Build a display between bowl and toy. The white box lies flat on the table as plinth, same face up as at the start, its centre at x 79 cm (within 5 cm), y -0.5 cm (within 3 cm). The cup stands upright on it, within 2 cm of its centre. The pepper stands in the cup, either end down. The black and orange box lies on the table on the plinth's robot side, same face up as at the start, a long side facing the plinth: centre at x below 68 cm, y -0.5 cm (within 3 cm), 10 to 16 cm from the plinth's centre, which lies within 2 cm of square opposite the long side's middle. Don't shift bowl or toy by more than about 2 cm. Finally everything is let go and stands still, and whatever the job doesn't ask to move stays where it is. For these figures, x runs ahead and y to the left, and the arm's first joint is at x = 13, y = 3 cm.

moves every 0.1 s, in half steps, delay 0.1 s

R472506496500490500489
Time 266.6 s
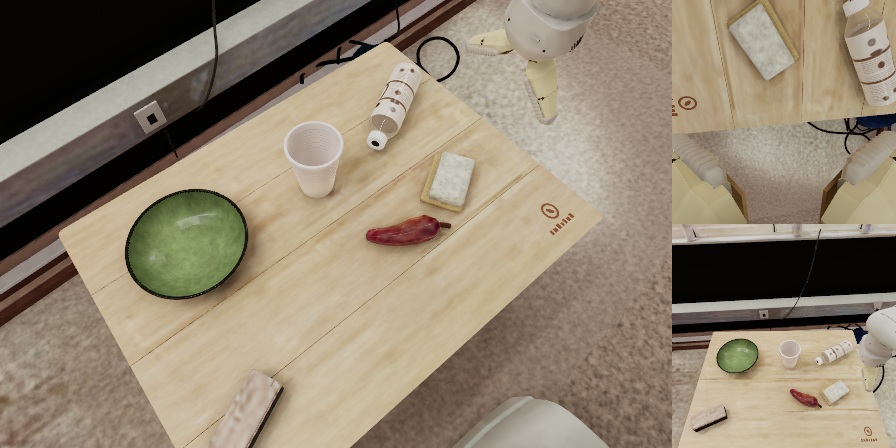C563 R563627370497599515559514421147e628528299

R445514490499480502489
R402524483498468503474
R381530481498462503479
R369532477496458502469
R369534477496458502478
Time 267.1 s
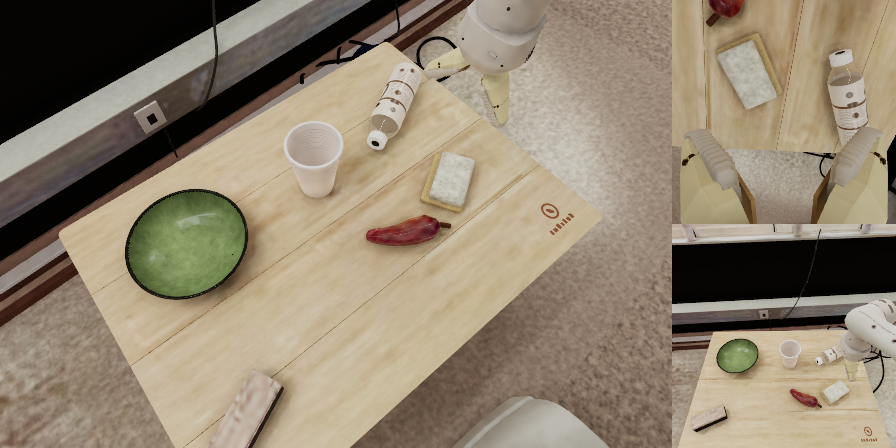C563 R545631368492599513576514437113e620531307

R367534476496458502468
R368534475496458502478
R371534474496458502470
R373534475496458502480
R400526479499468502480
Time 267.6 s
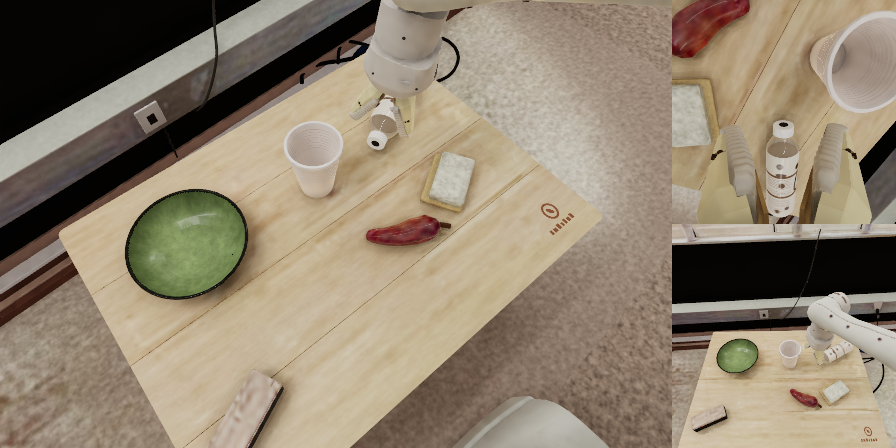C563 R513639363487599506594514468064e602540319

R427522484499478502489
R465510493499488502494
R487506497
hold
hold
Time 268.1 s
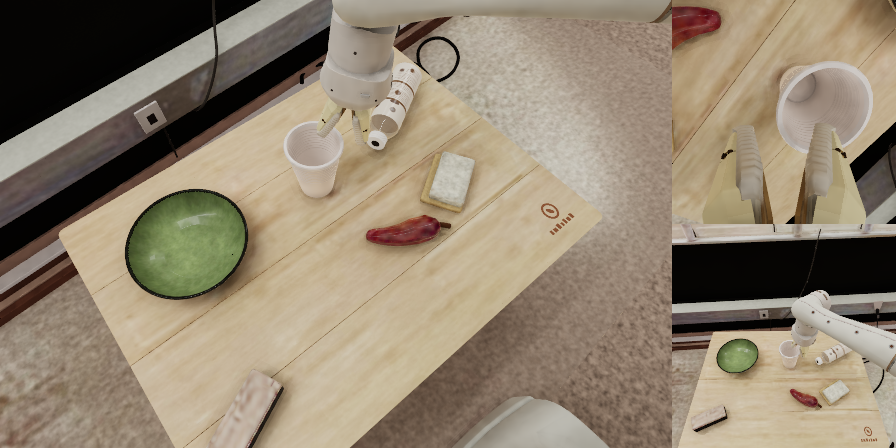C563 R501642360485599503597515481049e592545323

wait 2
R500524500
R497546500
R494562501
R492564501
R494550498
R495534496
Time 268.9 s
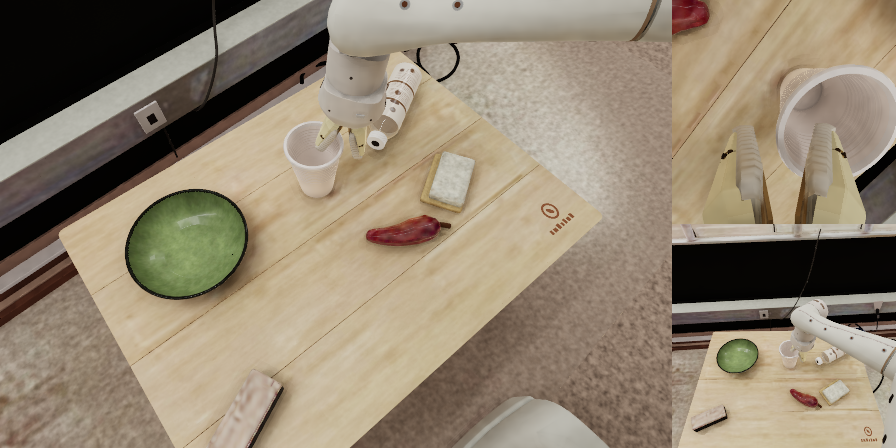C563 R500653361485599503597515482049e590550326

R496516499500502500460
R497508500500502500460
R499504502500500500465
R500502500500500500485
R500500500500500500489
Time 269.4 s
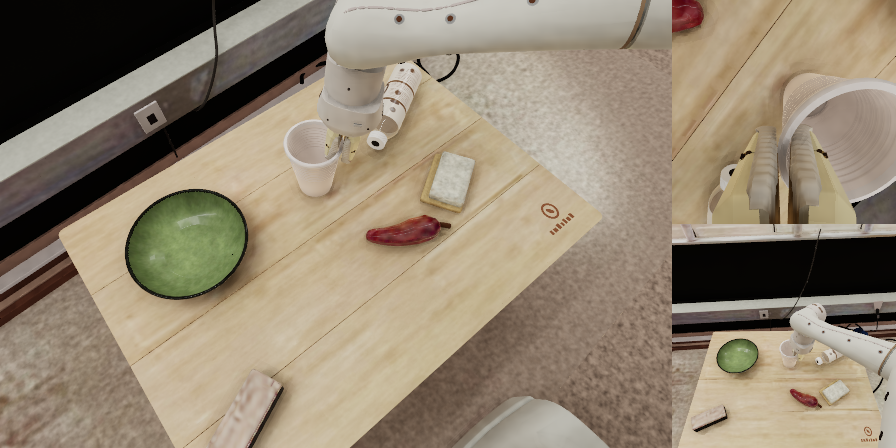C563 R499657361485599503597515481012e589551327

R500500500500500500489
R500480500500500500489
R500460500
R496436502
R496428502
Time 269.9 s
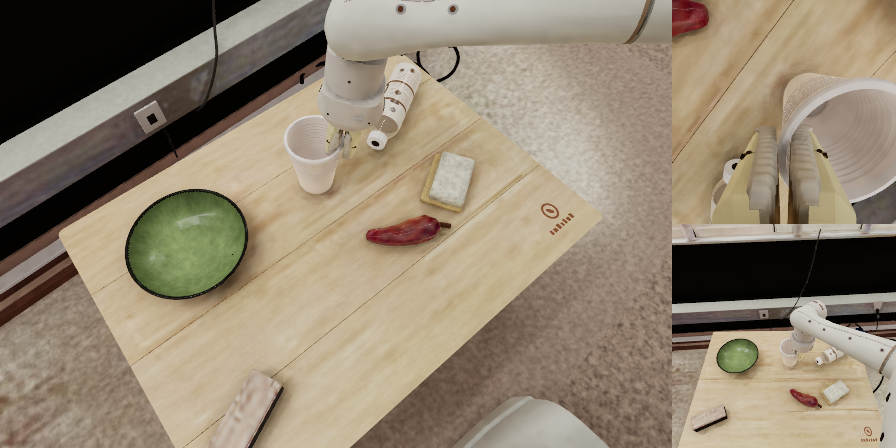C563 R500652361486599503597514481012e589550326

R496452502
R497480500
R498496499
R498496499
R498496499
R498496499
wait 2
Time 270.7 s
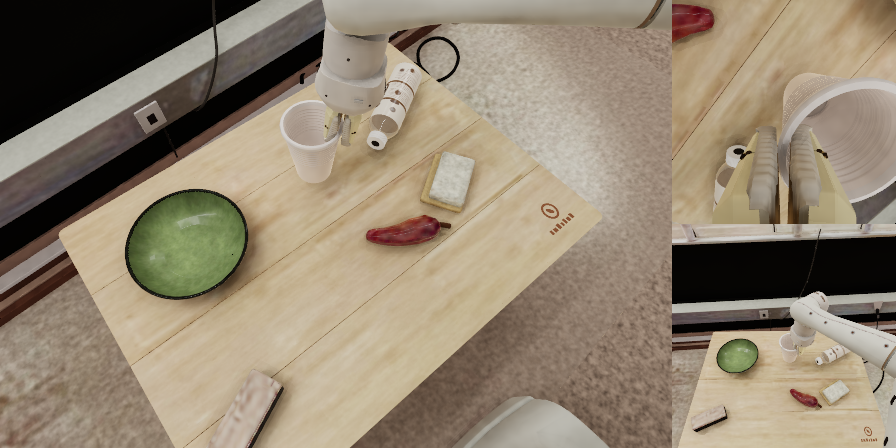C563 R499645361485599503597515481012e590546324

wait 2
R504502475
R507502452
R511502423
R516502404
R517504392
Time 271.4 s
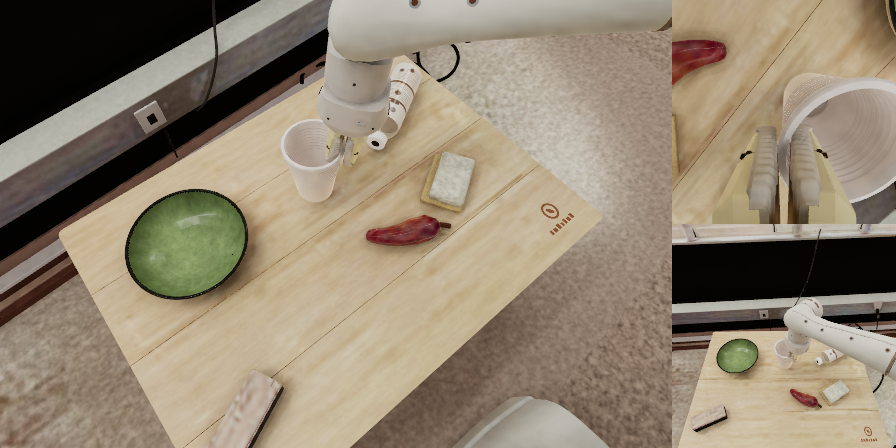C563 R500646348485599502597515481012e593543322

R519506393
R517520399
R516532407
R511540443
R505542476
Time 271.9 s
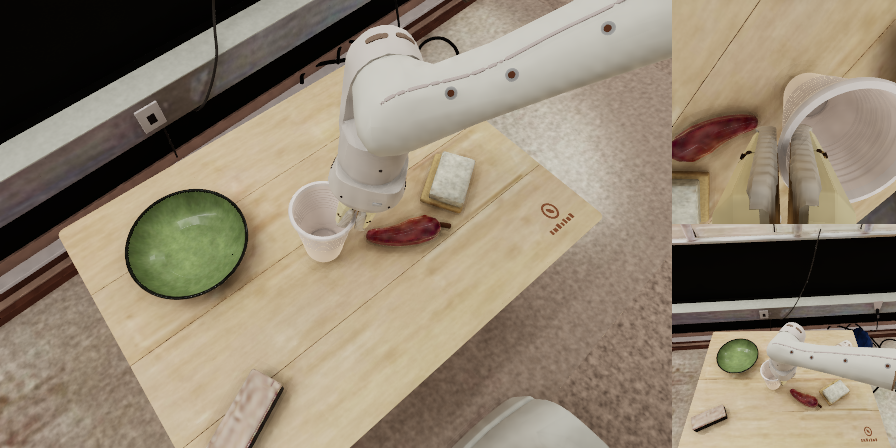C563 R504650323485599503597515481012e596538318

R502534494
R502524497
R500514500
R501508498
R500504500
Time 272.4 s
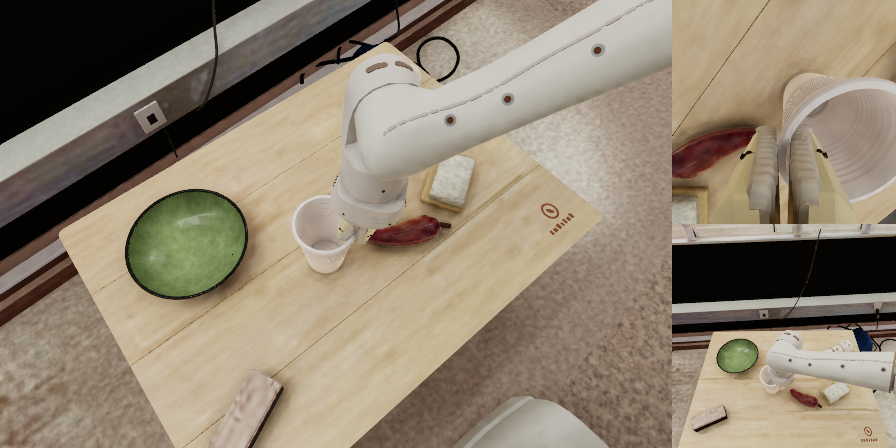C563 R504656322485599503597515481012e595540319

R500504500
R500504500
R500504500
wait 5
R500500500500500500525
R500502500500500500525
R506472499500500500519
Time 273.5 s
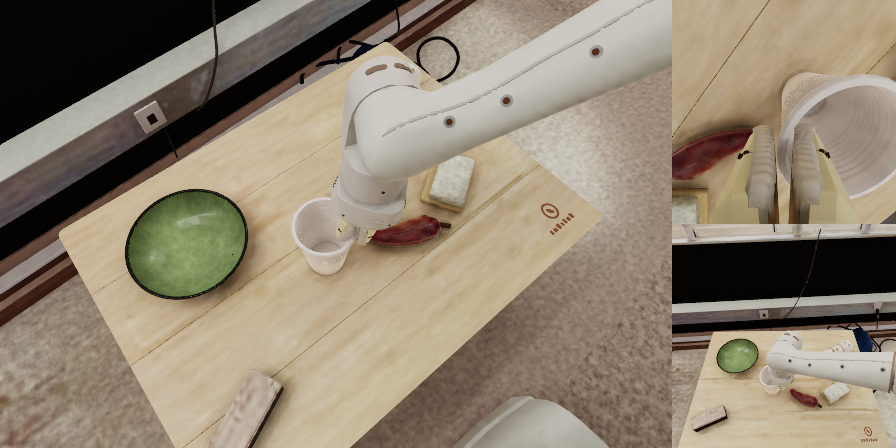C563 R504656322485599503597515481025e596540319

R510440497
R533418523501506496520
R556414545499512492520
R580458569499512492522
R595504583499510494513
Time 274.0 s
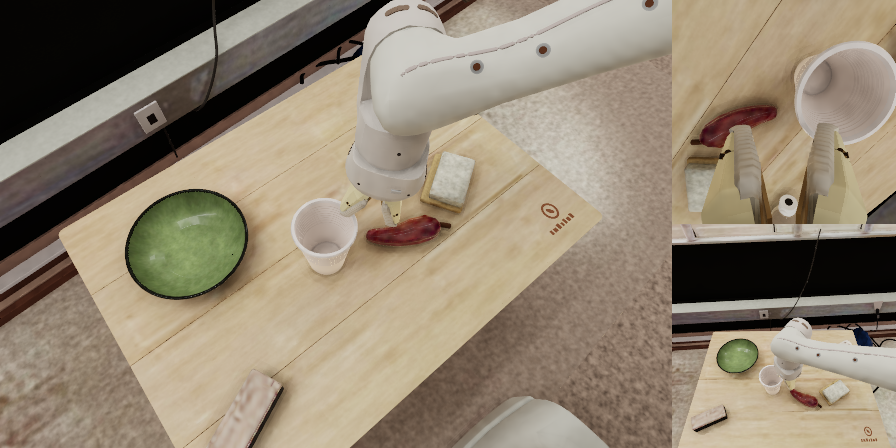C563 R512642326490599502597511477057e602534314

R604536585498512493518
R603544582498512493513
R602548581498510493517
R601548582499510494511
R599552578499510494516
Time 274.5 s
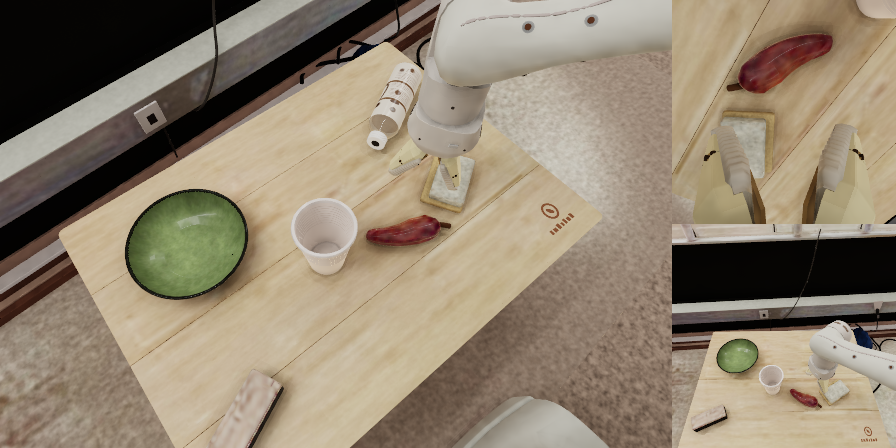C563 R536651347495600502595505470084e614537313

R596556576496508495511
R570556556496508495517
R549554535498510493512
R522532514498506496506
R506510505
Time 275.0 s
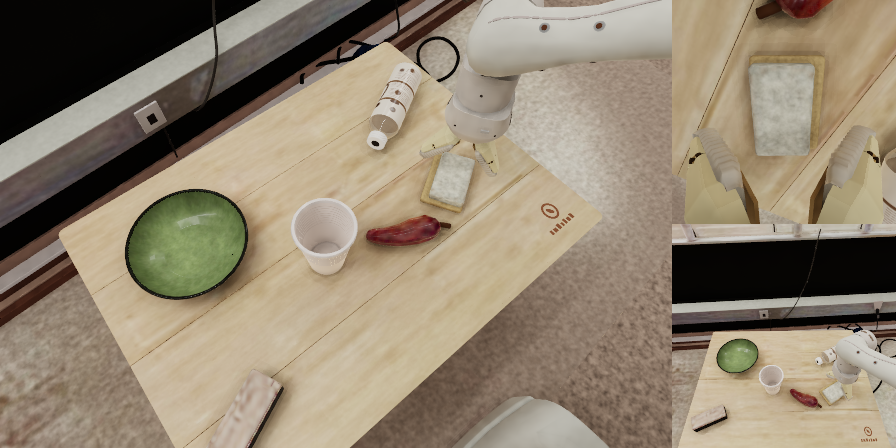C563 R553664361500600500593500463107e619545317

hold
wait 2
R500520500
R500540497
R500552497
R500554497
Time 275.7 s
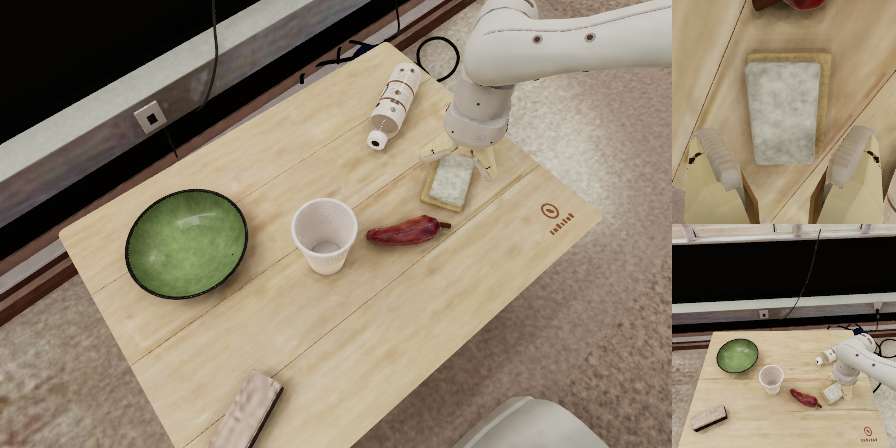C563 R553669361500600500593500463108e619548319

R500542497
R500528497
R500514500500500500460
R500508500500500500460
R500504500500500500460
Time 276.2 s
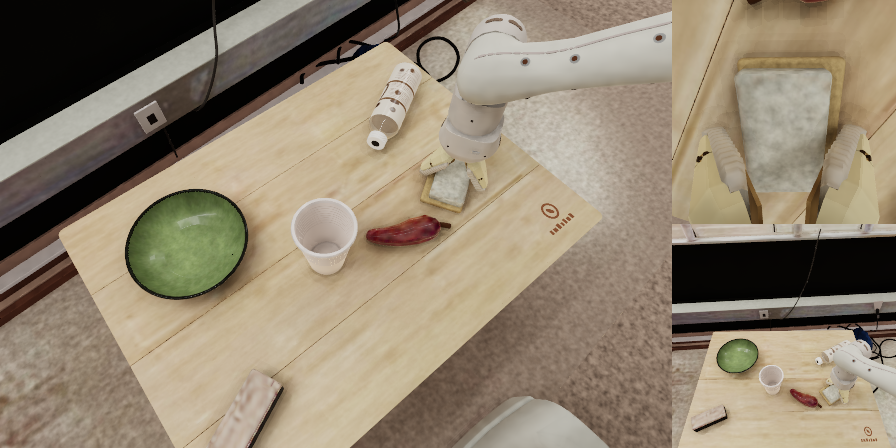C563 R554676361500600500593500463085e618552322

R500502500500500500460
R500502500502500501460
R500500500502500501460
R501482498500500500460
R500464500
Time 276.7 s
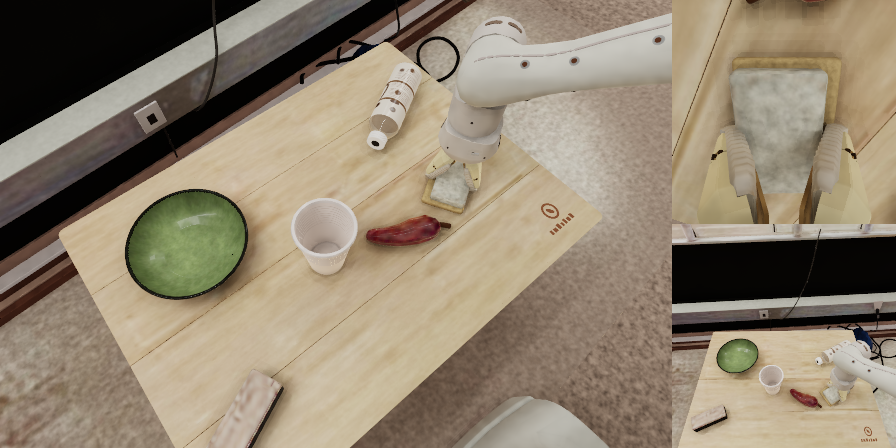C563 R553676361500600500593500463068e618552321

R500448503
R500442503
R499462504
R499484504
hold
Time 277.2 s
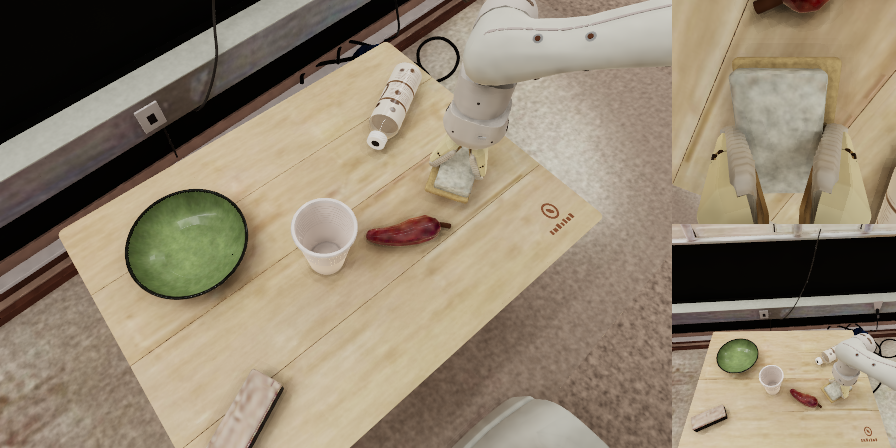C563 R553667361500600500593500463068e618547318

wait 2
R481478498500510500490
R464460498500520500490
R418466498502520501490
R387484496502520501490
R368500492500516500490
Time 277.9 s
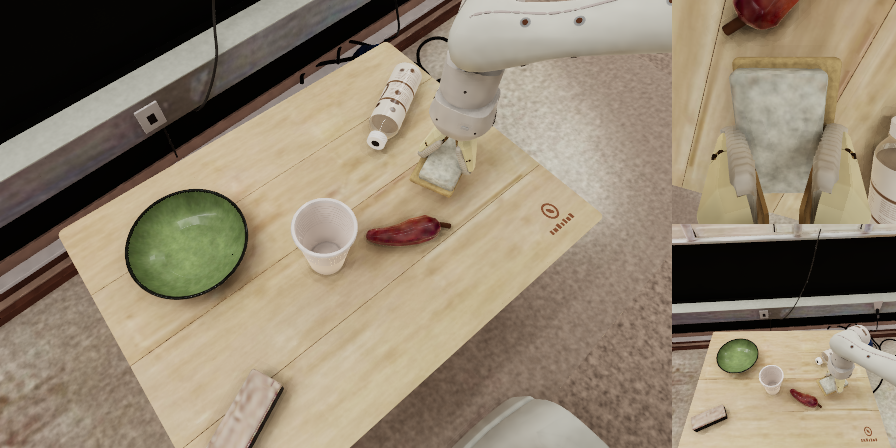C563 R544661361500600500586500450068e613546319

R369512490498514499490
R372518493500516500490
R373520491500518500490
R373520491500518500490
R372522490500516500490
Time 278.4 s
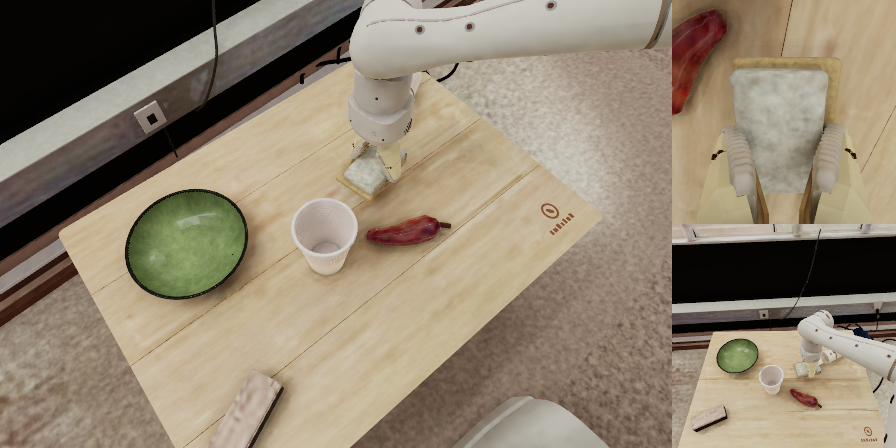C563 R512663360500600500576501435068e590552327

R379534490498516499490
R386546491498520499490
R426554491500518497490
R463556492501512498490
R488542499500506500490
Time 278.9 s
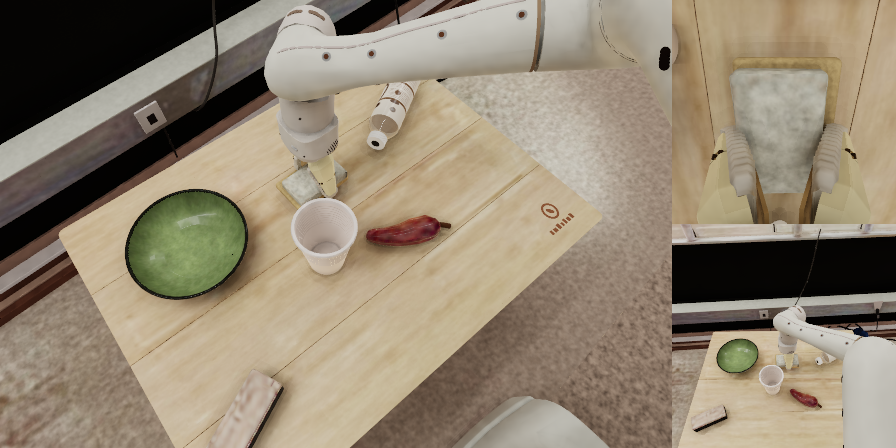C563 R488672358500600500564500423068e568561331

R496526499
R497512500
R498508499
R500504500
hold
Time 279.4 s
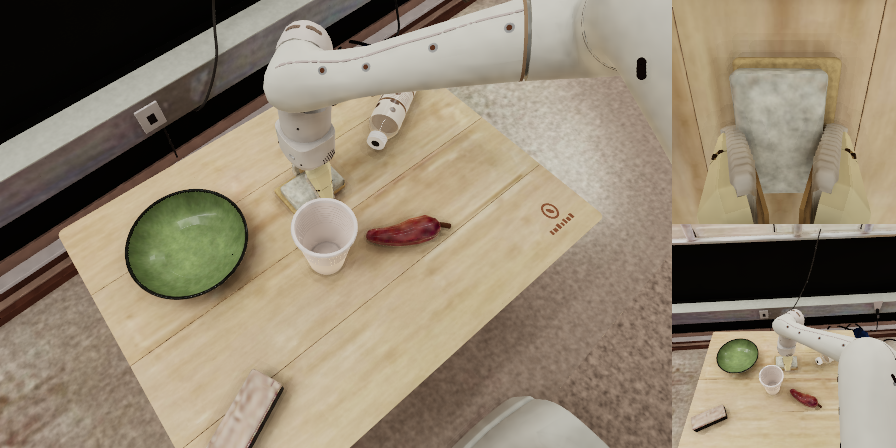C563 R487676358500600500563500422068e567564332

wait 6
R498502499500500500530
R498502499500500500530
R500476500500500500524
R500450500500500500506
R499412502498508499493
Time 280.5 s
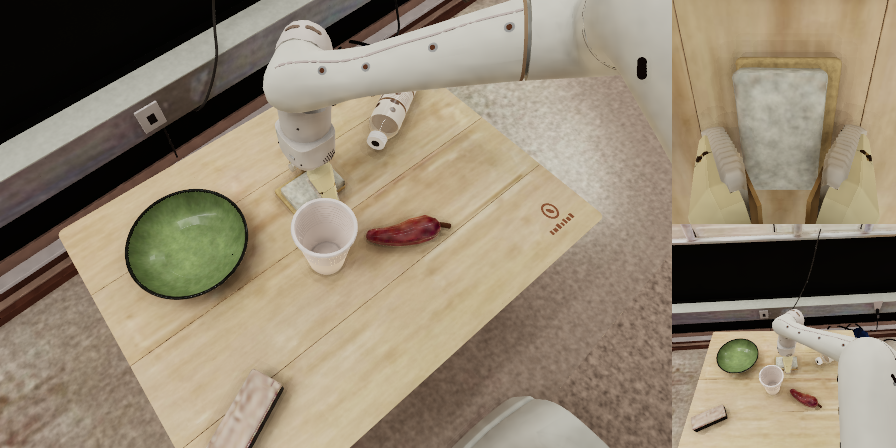C563 R487674358500600500563500423095e567563331

R499390502497514498493
R497378498496518499486
R496378489494518498490
R499392462492522497480
R502404438492526497484
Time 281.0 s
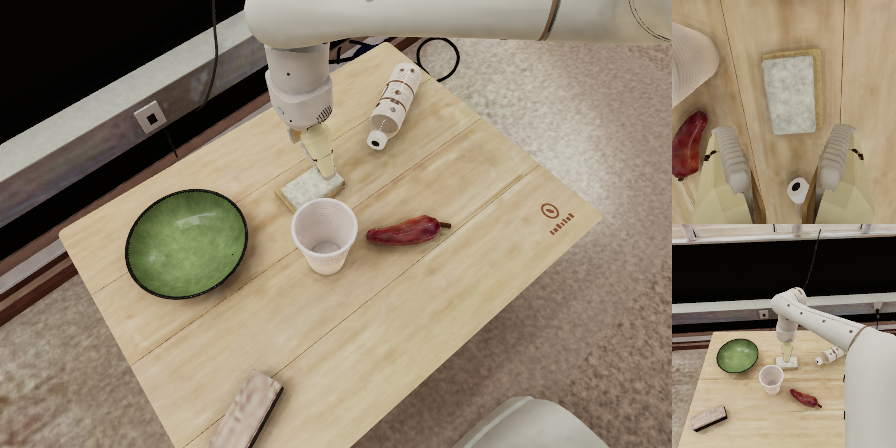C563 R488648355503600495552494415077e569551327

R509450413492524497482e519442472
R513488404492520497489e521450476
R514516430494516495487
R506526456494514498492
R503520482497508500495
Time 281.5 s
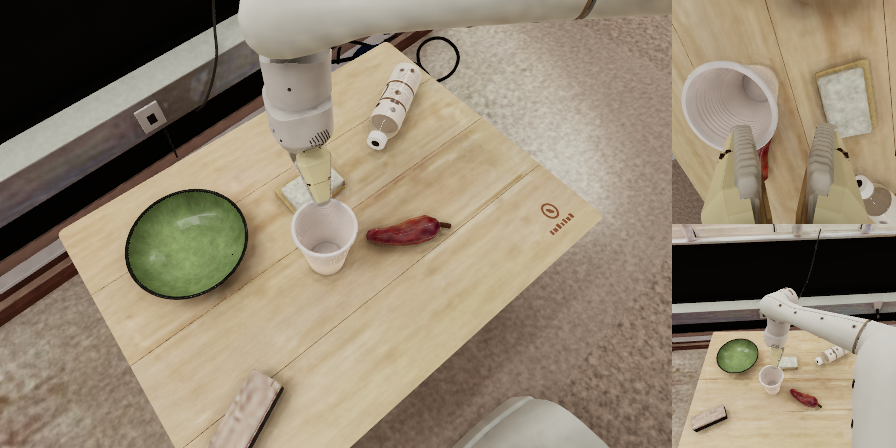C563 R489642336505599487534486407051e572542322

R502508494
hold
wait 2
R502518497
R504538495
R506552492
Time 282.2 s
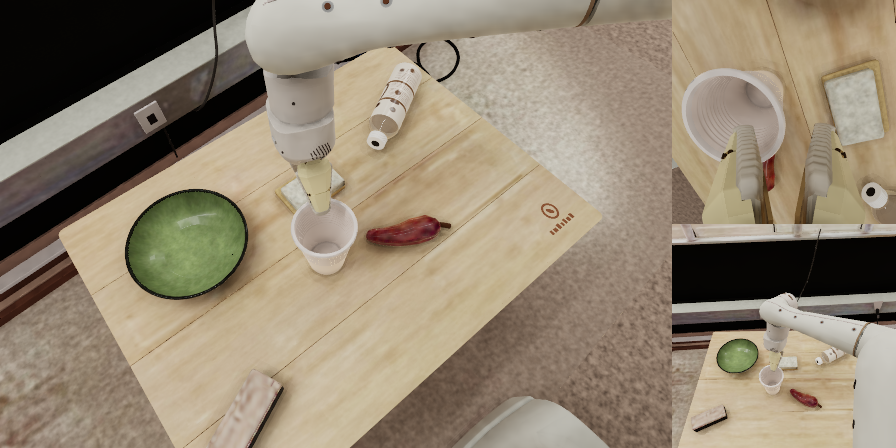C563 R490646334504599487532486406049e573543323

R505554491
R503540492
R504526495
R501514498498500499460
R501508498498500499460
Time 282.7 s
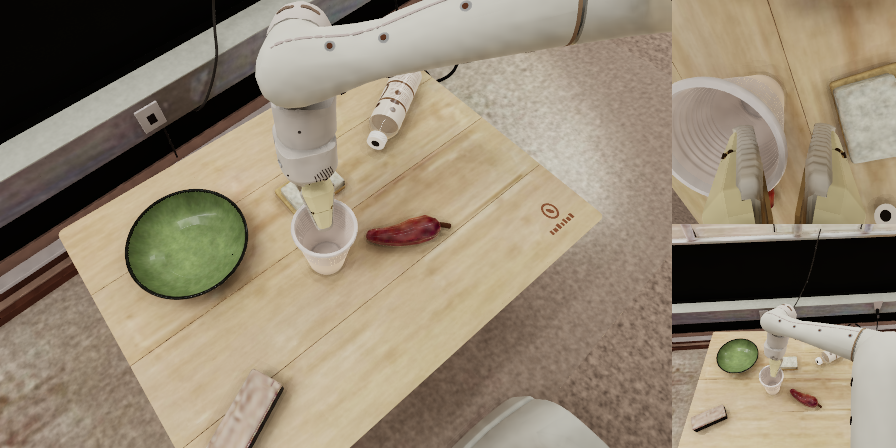C563 R490656333504599486532486406042e572547325

R502504501500500500466
R500500500500500500485
R500500500500500500489
R500500500500500500489
R500480500500500500489
R500460500
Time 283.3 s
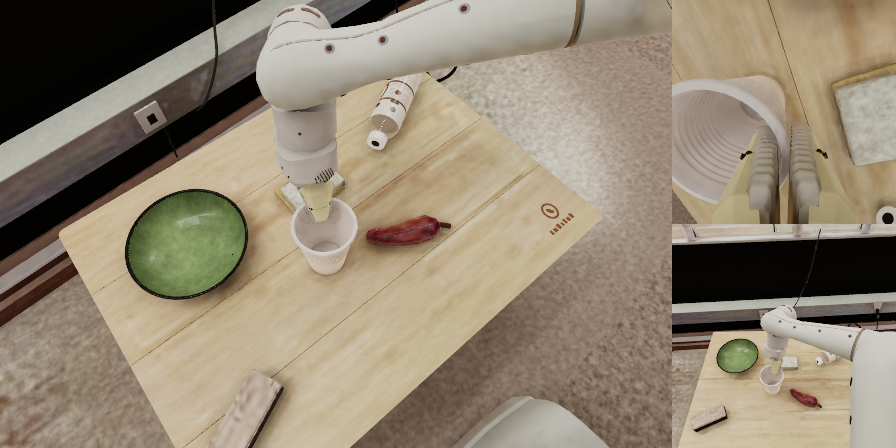C563 R490656333505599486532485406012e572547325

R499438502
R499430502
R499454502
R499482502
R500496500
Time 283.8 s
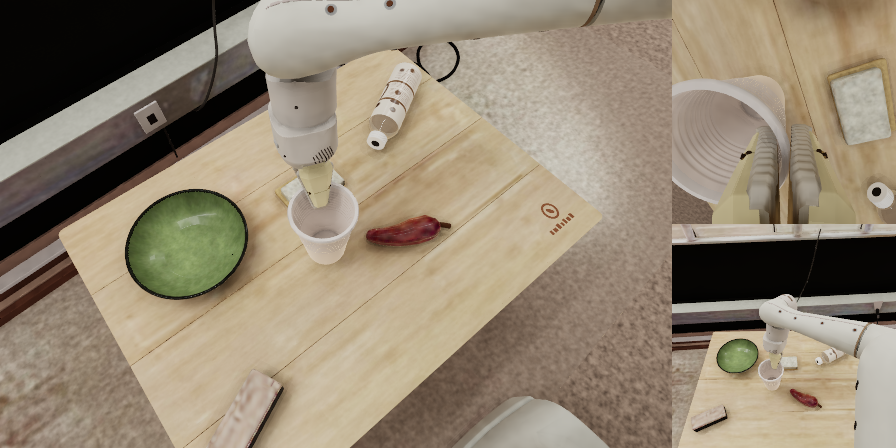C563 R490645333505599486532485406012e574542323

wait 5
R499496524500508500490
R497494546500516500490
R498496579501526498490
R496494598500532497490
R493498608500534500490
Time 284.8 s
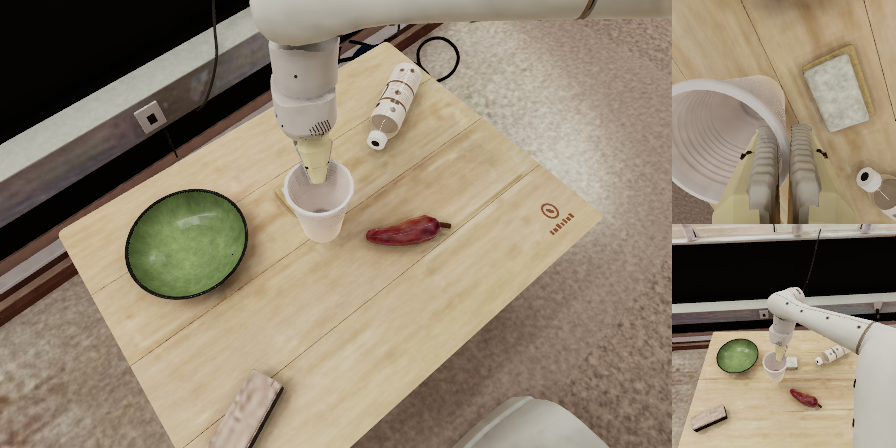C563 R490642345503599486519485403012e573544324

R493504608500534500490
R495520592498538499490e466528514
R494534576498544499490e469528514
R496540545501530498490
R498540516501516498490
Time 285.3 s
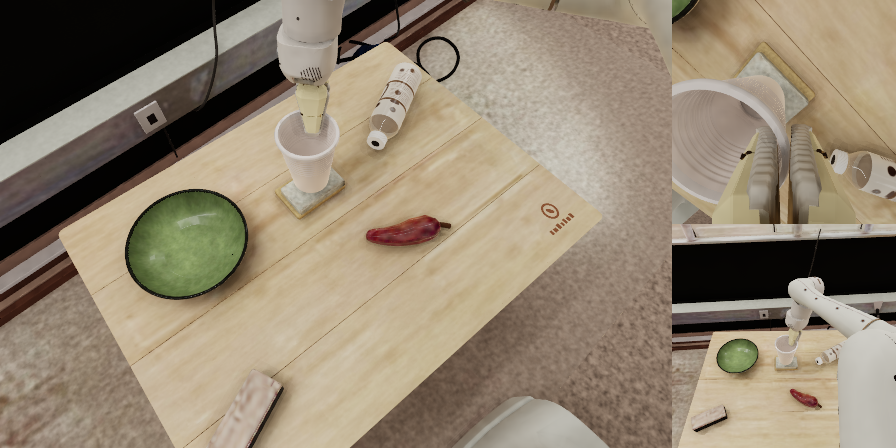C563 R489645367497599485486485402012e568551328

R499530502501508498490
R500522500
R500514500
R500510500
R500506500
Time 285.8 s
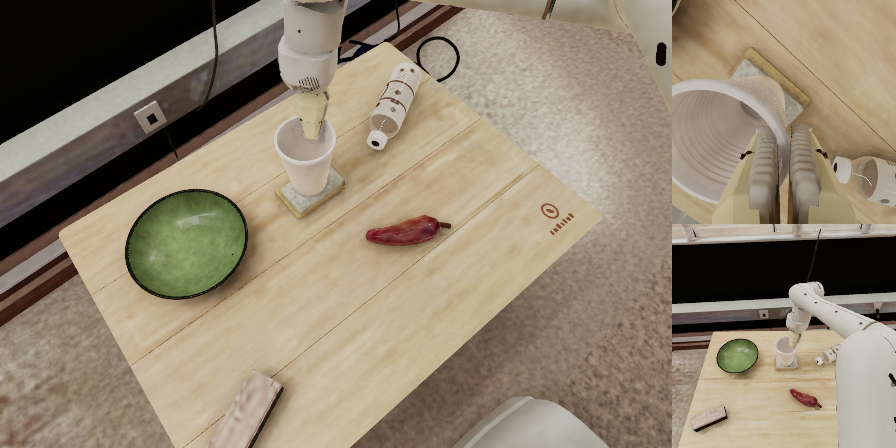C563 R488649368497599486481485403012e567553329

R500506500
R500504500
hold
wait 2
R500500500500500500525
R500500500500500500525
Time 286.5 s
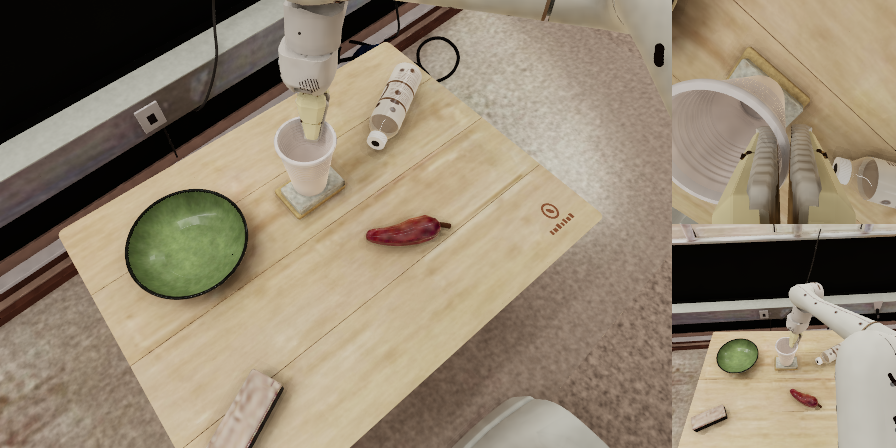C563 R488650368497599486481486403014e567553328

R502472504500500500519
R502444507
R516420499503492522510
R533416487506484545510
R582452472506486548512
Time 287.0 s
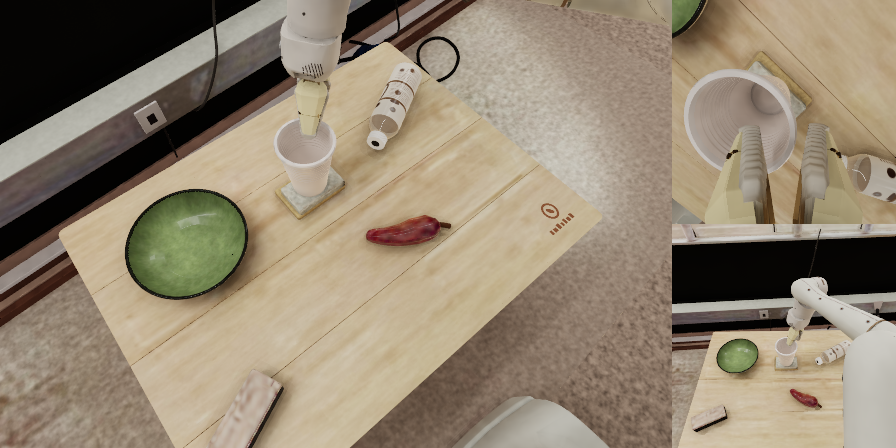C563 R489640367488598486487485402042e575549326

R608492454506490545508
R618526445505490539510
R617536446505492536507
R613542445503492535510
R611546444503492535507
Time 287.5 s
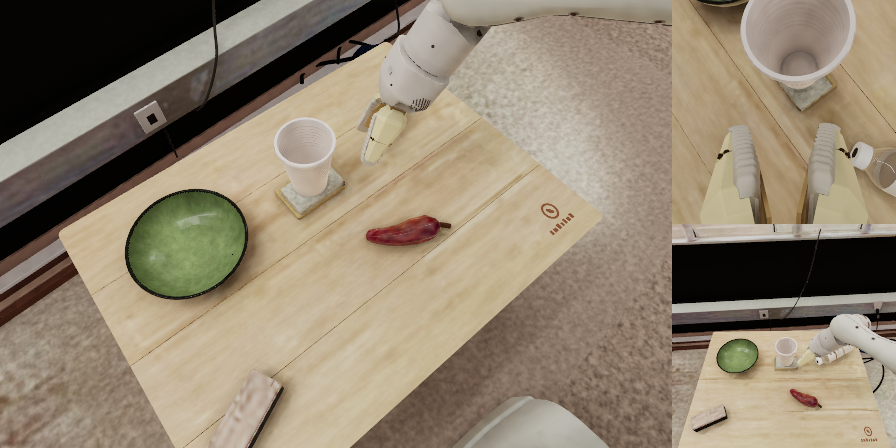C563 R511643355453588488505490401058e618545317

R609550443503494532508
R608552442500494530506
R603556445500492533509
R596560450502494537507
R567554466500496533508
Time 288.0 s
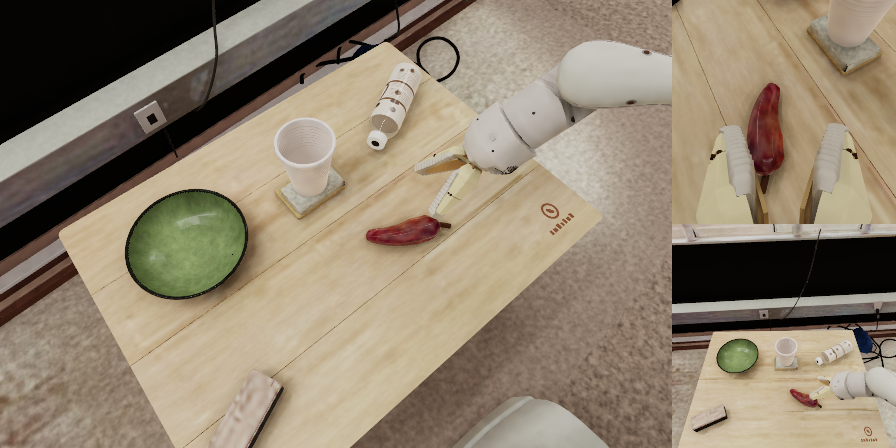C563 R536656340431571485518497402071e650561304

R537542481501496528505
R512518494499496517500
R507506498498500506500
R499496502
hold
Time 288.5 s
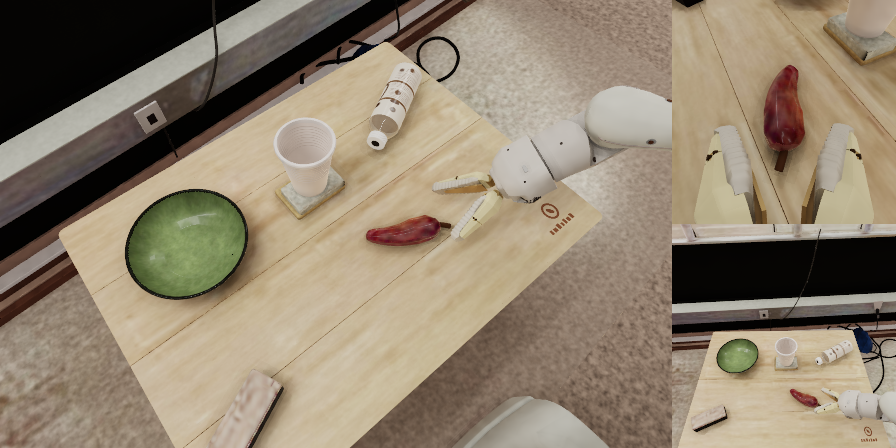C563 R543663336421559483522500402077e663578298

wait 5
R491520498
R482540497
R478552493
R476554492
R481542495
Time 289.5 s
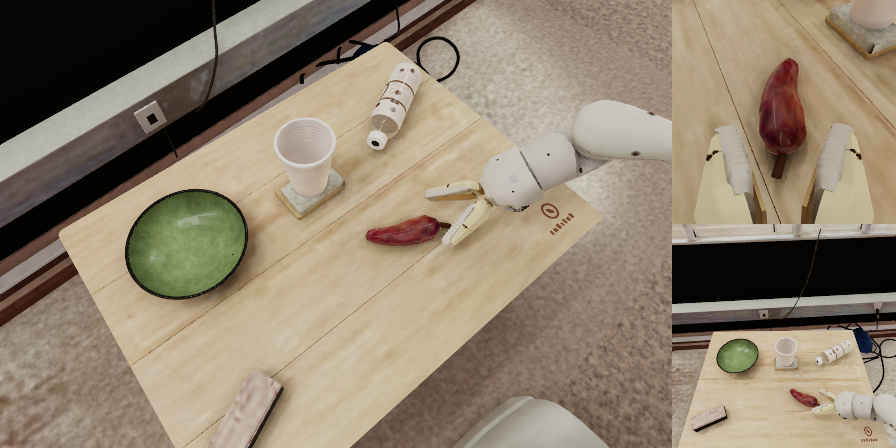C563 R540670336421559484521501402077e662582300

R488528496
R493514500500500500460
R496510499500500500460
R497506500500500500460
R500504500498500499460
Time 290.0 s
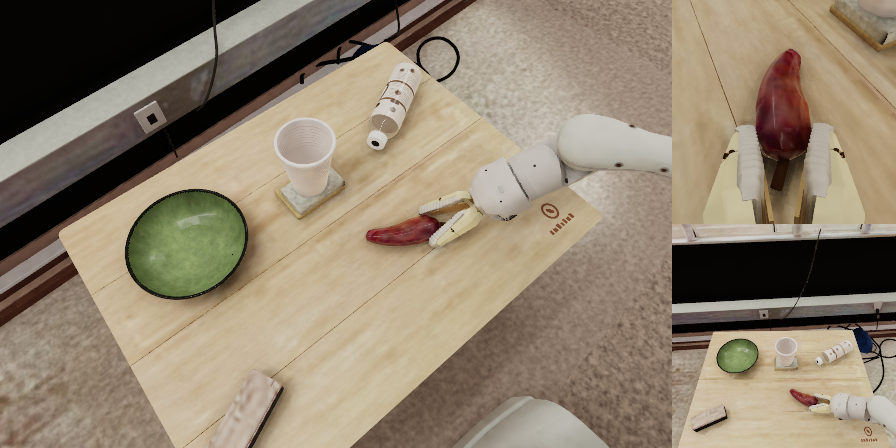C563 R538675335421559483521501402045e660586303

R500502500498500499460
R500502500498500499460
R509484502500500500460
R518464503
R525442507
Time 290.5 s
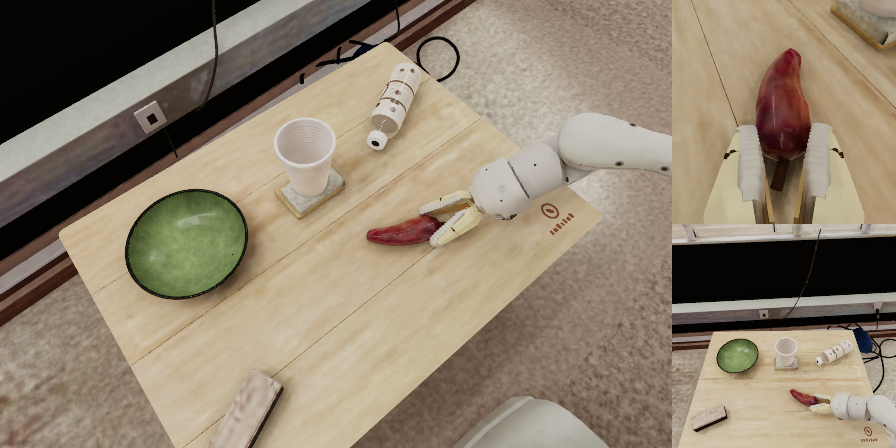C563 R538674335421559483522501402044e661585302

R527432508
R518456506
R506482505
R500494500
R500494500
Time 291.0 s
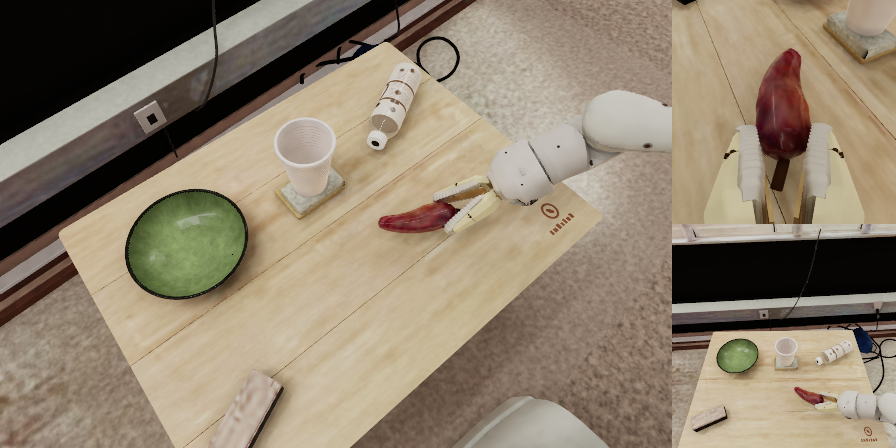C563 R542665336421559483521501402044e663579298

R500494500
R500494500
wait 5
R500474500509492492490
R500446500517486485490
R496406505528478476490
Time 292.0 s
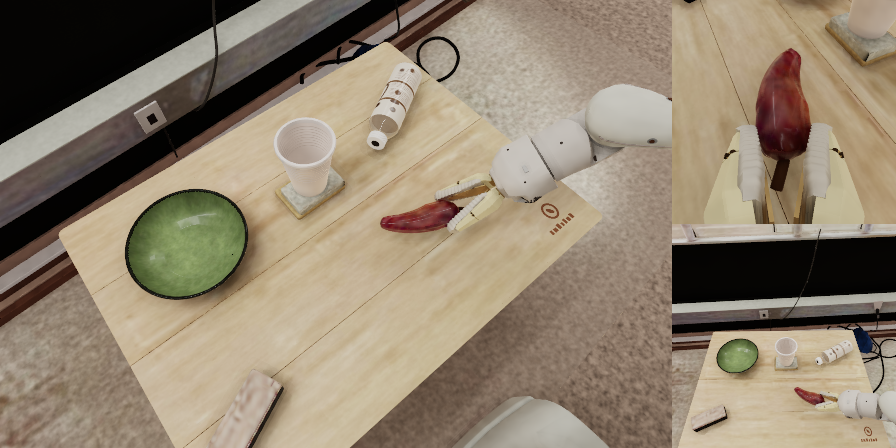C563 R543661336423562483524503403044e662574297

R498386503534472468490
R483378509540468465490
R472384514541468466490
R451398518540468468490
R439408524540468468490
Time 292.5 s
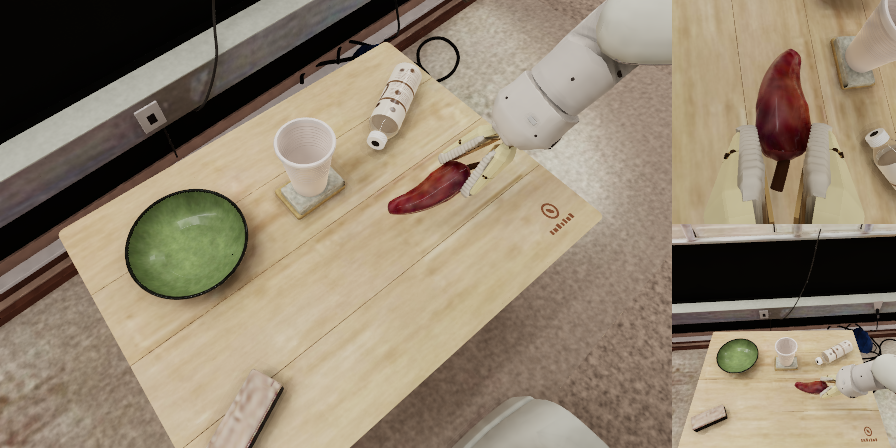C563 R541635338448585489550520416044e647543295

R417424529540466468490
R402434536540466465490
R388446538538468466490
R377452539537468468490
R375456538536468470490
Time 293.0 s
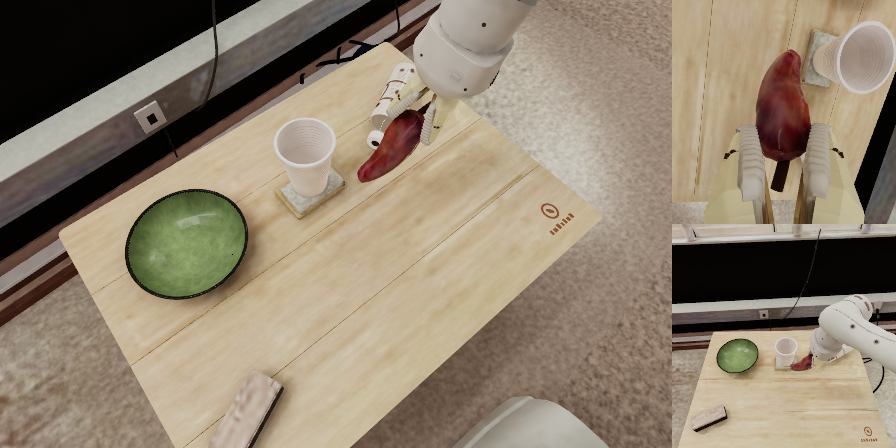C563 R521619348478597511577524442044e618527302

R374456537535468471490
R376468536533466470490
R378478535534466468490
R399508523536468467490
R421532515536468467490
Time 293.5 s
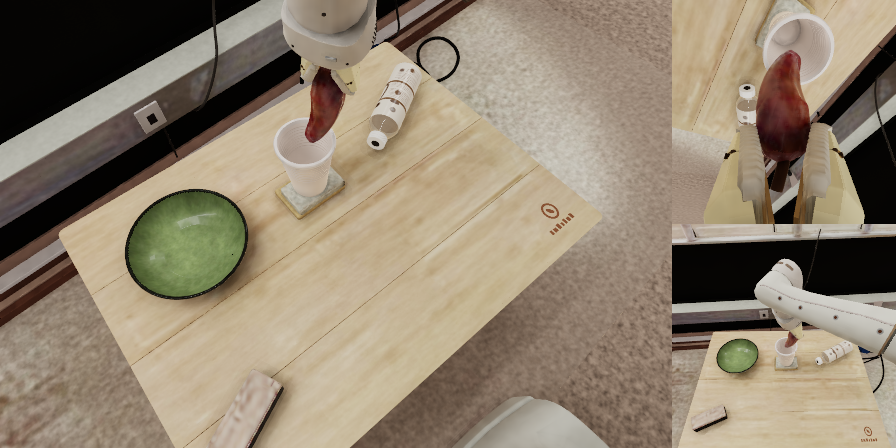C563 R494610359499592538595513471043e585526311

R455562506528474474490e410502502
R476580499520480480490e430504499
R492584501511488489490
R491594498504494495490
R497586500
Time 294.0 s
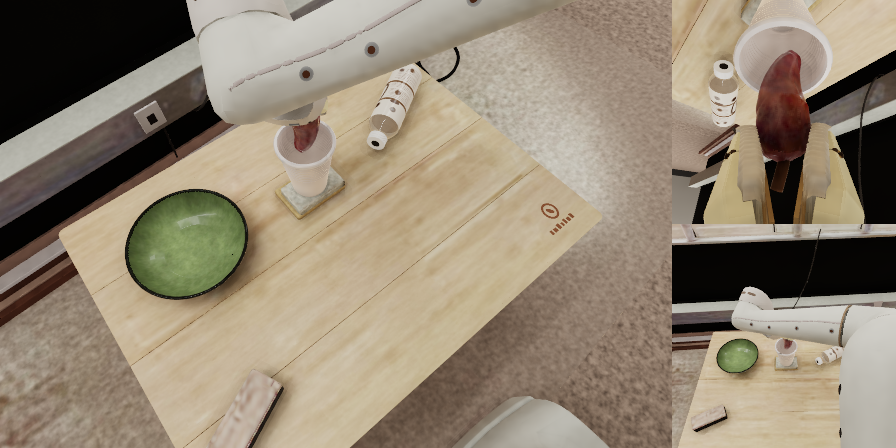C563 R486626361506583556599500489043e566529313

R498572499
R498544499e480508503
R498528499e484500498
R496510499500500500518
R497504500500500500518
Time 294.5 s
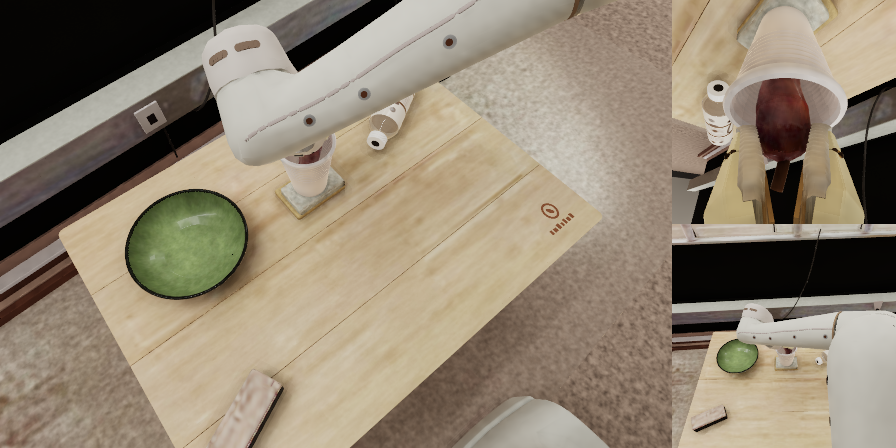C563 R486638361507583556599499489044e562533316

R497502500500500500515
R497502500
R496502499
R497502500
hold
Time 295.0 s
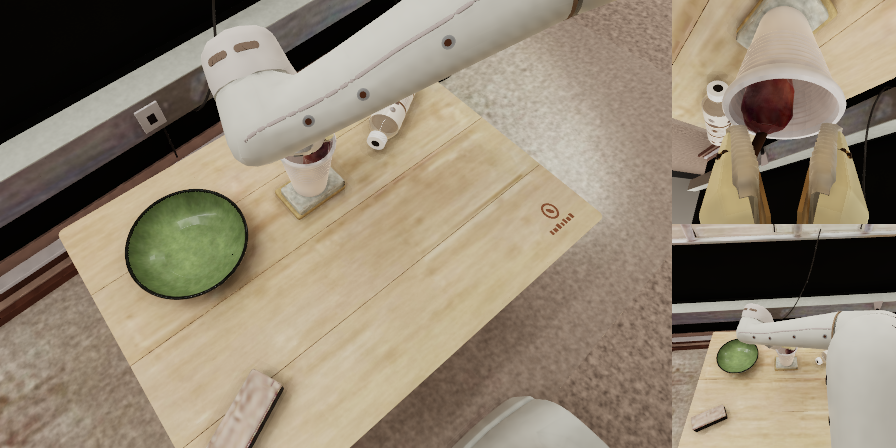C563 R486638361507583556599499489059e562533315

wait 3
R497472490
R497446480
R489432446491506505506
R482440415480512507506
R475478395481512508507
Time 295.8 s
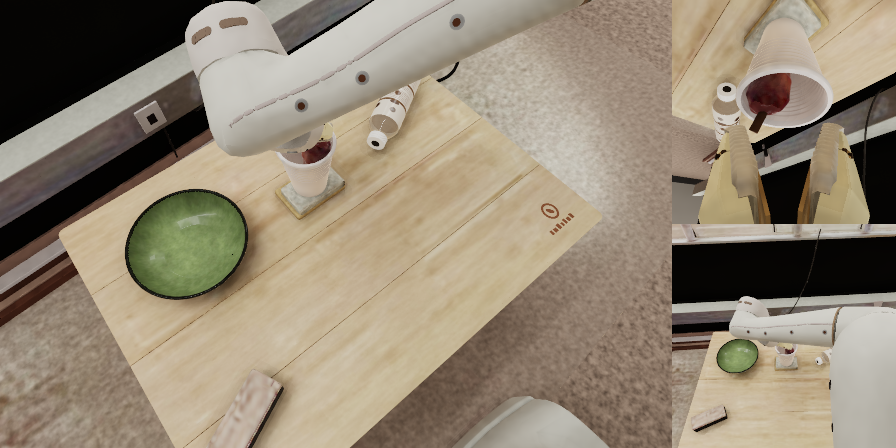C563 R485630353508586551599500486063e563529313

R470514384485510506500e472486481
R472538375485508503506e459492484
R470540381484508505505
R471544380481508505507
R474550379481508505505
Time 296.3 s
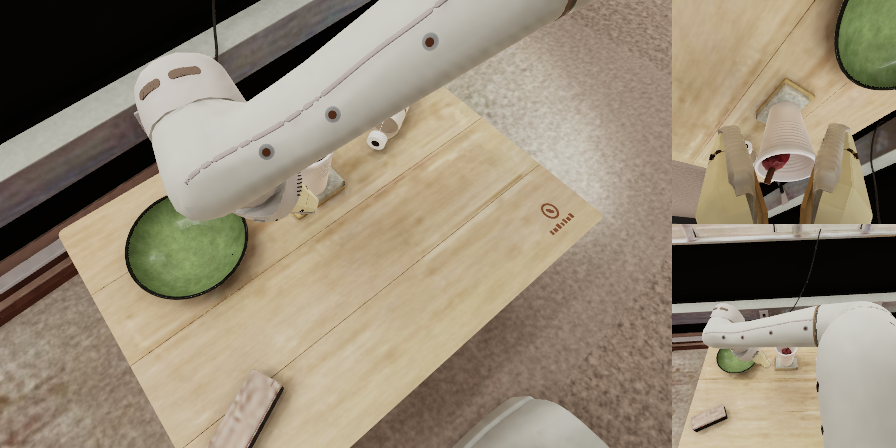C563 R478635324507593536597503474073e556528310

R475550378482508504507
R475550378482510504505e452518493
R474550377481510505507e451520495
R474548379484508505505
R477548379482508504507
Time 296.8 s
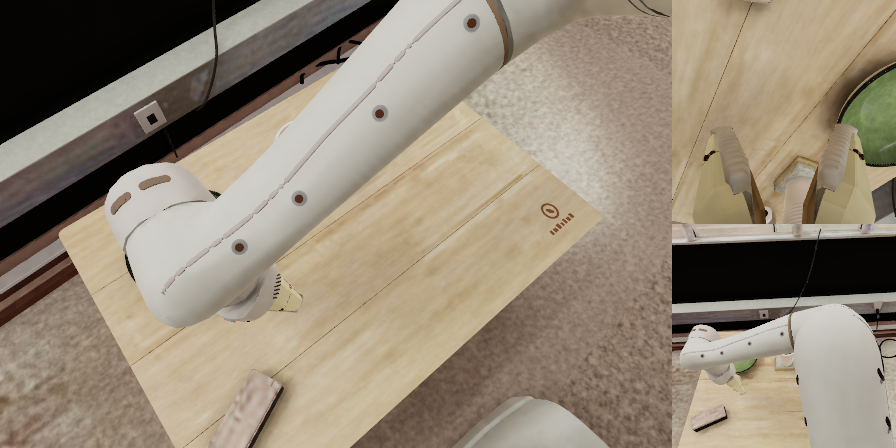C563 R472648294505598520593503463083e545533309

R477550376481508505505
R477550379481510505506
R477548382482508504500
R483538407486506502500
R488528430490504503500
